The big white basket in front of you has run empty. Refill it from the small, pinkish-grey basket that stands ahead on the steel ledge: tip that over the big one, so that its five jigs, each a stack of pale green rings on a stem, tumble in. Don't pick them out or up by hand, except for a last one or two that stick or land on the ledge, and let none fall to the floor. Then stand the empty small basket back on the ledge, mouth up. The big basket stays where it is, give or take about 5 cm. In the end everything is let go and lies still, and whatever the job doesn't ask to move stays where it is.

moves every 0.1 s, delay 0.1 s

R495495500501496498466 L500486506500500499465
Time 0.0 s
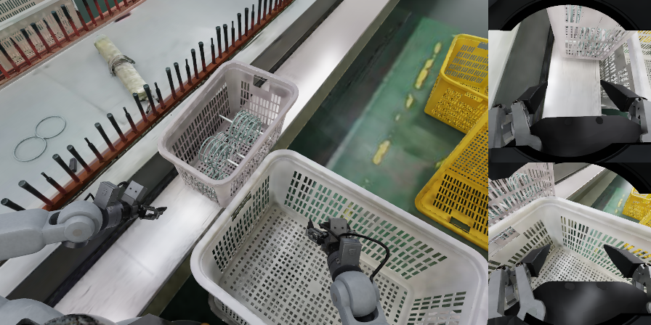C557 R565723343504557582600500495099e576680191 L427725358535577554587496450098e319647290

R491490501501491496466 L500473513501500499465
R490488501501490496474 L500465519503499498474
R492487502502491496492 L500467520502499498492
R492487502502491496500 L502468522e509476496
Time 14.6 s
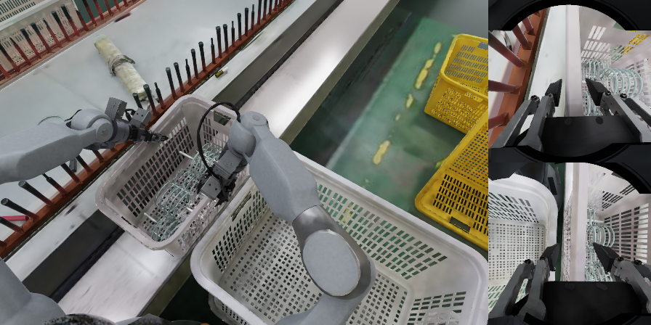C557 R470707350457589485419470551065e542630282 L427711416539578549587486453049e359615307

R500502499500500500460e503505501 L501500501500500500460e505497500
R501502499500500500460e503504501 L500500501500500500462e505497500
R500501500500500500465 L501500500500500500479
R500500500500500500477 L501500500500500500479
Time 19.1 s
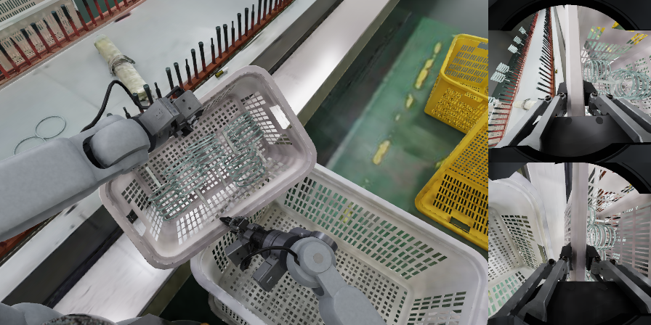C557 R484694330437557553456418536021e581658213 L472644390537551578560551438021e381591271

R515498521507509503490 L541476510508509500490
R510497514505506502490 L530479506506506499490
R509497515505507502490 L529480506507507499490e503504517
R510497520507508502490 L535478509508510499490e502507523
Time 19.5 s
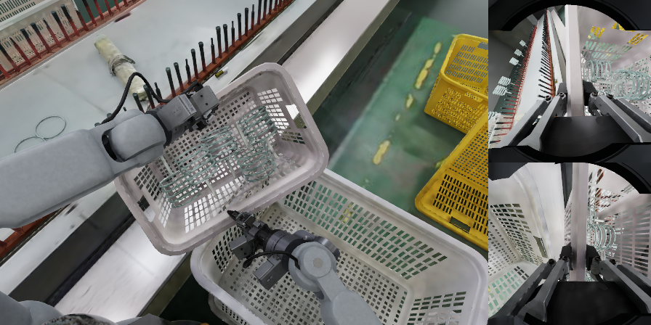C557 R489695336442552563461415535021e581660212 L484642394543546577553556436022e384592279

R514498524508510502490 L541477509508511499490
R509496516505507502490 L529479505506507499490
R510497516505507501490 L530480503507508499490e502506517
R512497520507510501490 L536478504508511499490e501510524
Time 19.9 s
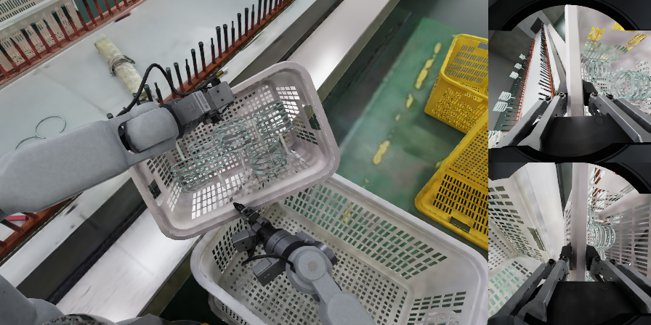C557 R493696343449547572466412533021e581661212 L495639397552542575544561435022e387595287

R515498524508512501490 L542477504508513498490
R509496515506507501490 L526480501506507498490
R512496514506507500490 L526480497507507498490
R516496517508510500490 L535478495508510498490e502510520
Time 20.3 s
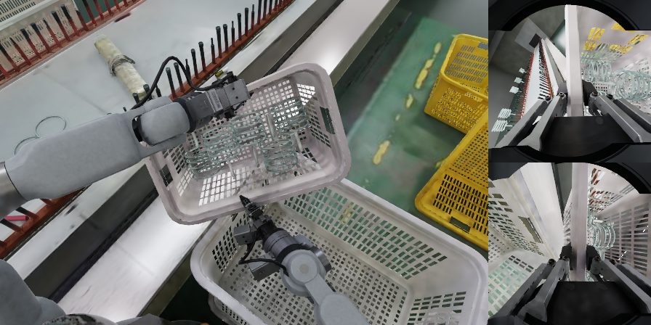C557 R498698349458541581470410531021e581661214 L506637399561537570536566434022e389598295

R520498519509512500490 L543477494509513497490e503514526
R523498516509510499490 L541479490508512496490
R525498512508509499490 L539480487508510497490
R526498511508509499490 L540479483509510497490
